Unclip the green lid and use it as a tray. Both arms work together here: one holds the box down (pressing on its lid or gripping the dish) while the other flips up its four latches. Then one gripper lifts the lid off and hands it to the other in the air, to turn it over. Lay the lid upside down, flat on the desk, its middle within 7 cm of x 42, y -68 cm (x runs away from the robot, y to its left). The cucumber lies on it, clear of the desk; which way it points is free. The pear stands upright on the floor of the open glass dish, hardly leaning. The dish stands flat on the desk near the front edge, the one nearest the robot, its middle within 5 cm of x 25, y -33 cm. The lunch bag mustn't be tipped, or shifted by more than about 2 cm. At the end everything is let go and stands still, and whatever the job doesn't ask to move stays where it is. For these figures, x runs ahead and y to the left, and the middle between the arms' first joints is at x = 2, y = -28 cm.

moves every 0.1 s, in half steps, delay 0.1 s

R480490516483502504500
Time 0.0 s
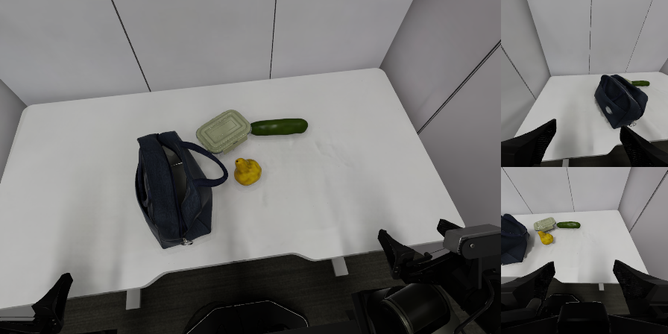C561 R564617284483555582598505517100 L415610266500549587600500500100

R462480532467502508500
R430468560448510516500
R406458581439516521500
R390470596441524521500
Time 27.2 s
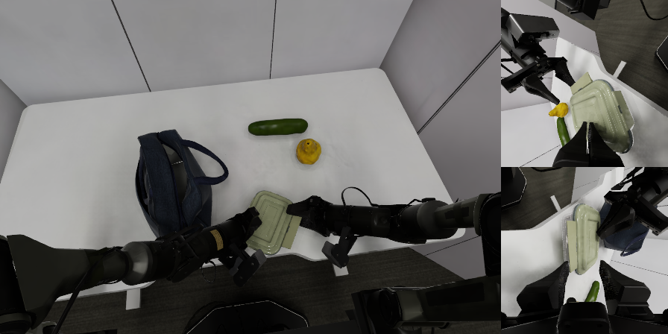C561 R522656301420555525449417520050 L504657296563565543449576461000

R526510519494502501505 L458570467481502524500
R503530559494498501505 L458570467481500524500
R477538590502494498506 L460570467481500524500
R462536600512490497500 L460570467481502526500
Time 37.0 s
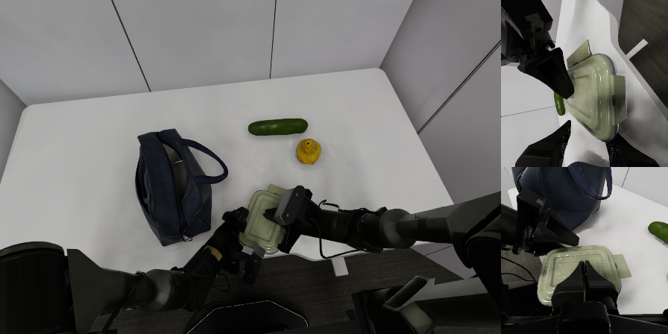C561 R505657303428559535544499590000 L495662300541560569472580448051

R550568470483502470500 L496476514
R550568470483502470500 L490474513
R550568470483502470500 L487472510504502497500
R550566470483500470500 L487464509504502497500
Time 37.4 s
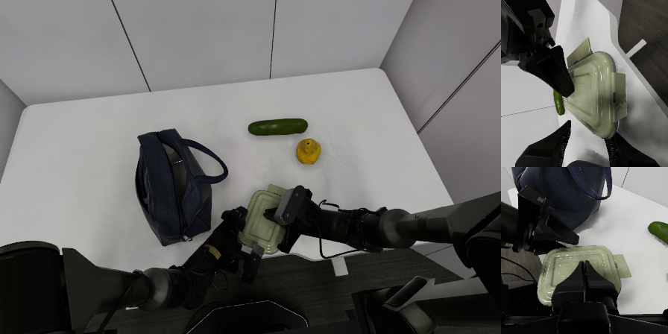C561 R505657303428559536544499590000 L494662301541560569471580447051

R550564470483500470500 L489456507504502497500
R550564470483502470500 L488454499504502497500
R550564470483502470500 L485456488
R550566468481502470500 L475472473
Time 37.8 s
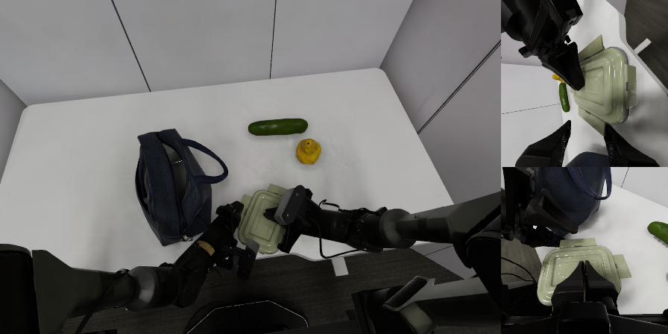C561 R505657303428559536544499590000 L492656302542558570473582449050

R550566468481502470500 L471482460
R550568468481502470500 L482498435496506500500
R550568468481500470500 L492508416494508497500
R550566468483500470500 L523518412495508493506
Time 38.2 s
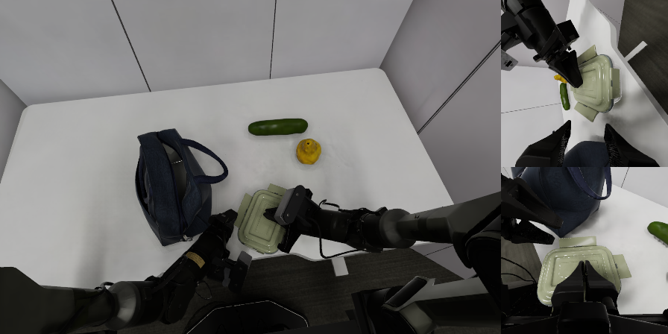C561 R505657303428559536544499590000 L489655294543558569472581449050

R550566468483502470500 L548524417493506489506
R550566468483502470500 L569530444496502485505
R550566468481502470500 L580532467496498483500
R550566468481502470500 L562526501497496488500
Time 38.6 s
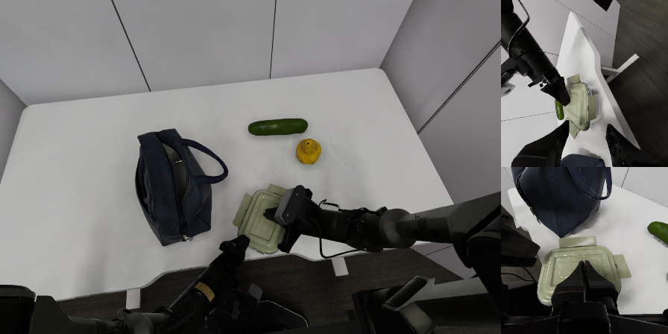C561 R505657303428559536544499590000 L497659282549558565475581447056

R550568468481502470500 L539520525499498492500
R550568468481502470500 L520510533
R550566468483500470500 L512500534
R550566468483502470500 L508496521
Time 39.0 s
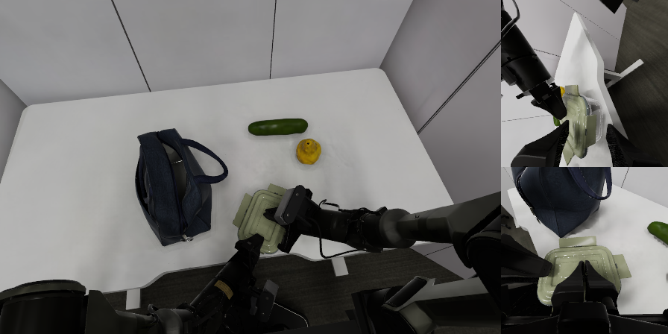C561 R505657303428559536544499590000 L504662285550556566480582446057

R550566468483502470500 L505500507
R550566468481502470500 L504504498
R550566468481502470500 L502504498
R550568468481502470500 L502506498
R550568468481502470500 L500506496
R550568468481502470500 L500506496
R550566468483502470500 L500506498
R550566468483500470500 L500506498
R550566468481502470500 L500506496
R550566468481502470500 L500506498
R550568468481502470500 L500506498
R550568468481502470500 L500506498
R550568468483500470500 L500506498
R550566468483500470500 L500506496
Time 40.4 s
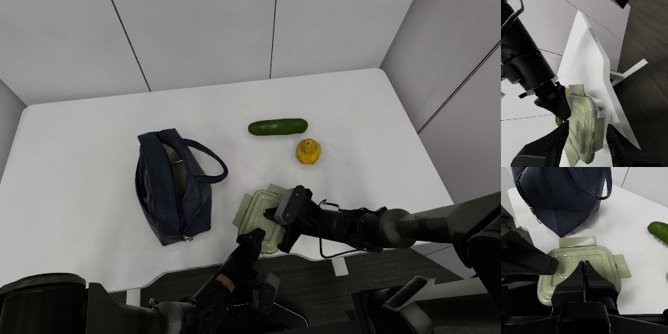C561 R505657303428559536544499590000 L505661287550555567481583447057

R550566468483502470500 L500504498
R550566470483502470500
R550566468481502470500
R550566468483502470500
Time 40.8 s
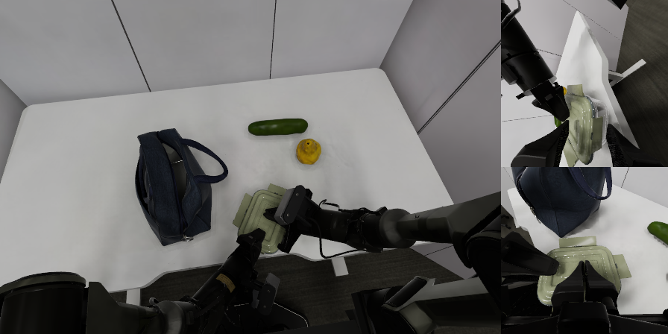C561 R505657303428559536544499590000 L505662287551555566480582446057

R550566468483502470500 L502502502500504502500
R550566468481502470500 L503500504500506502500
R550566468481502470500 L505488511500504502493
R550566468481502470500 L508476515500502500493
R550568468481502470500 L507474513
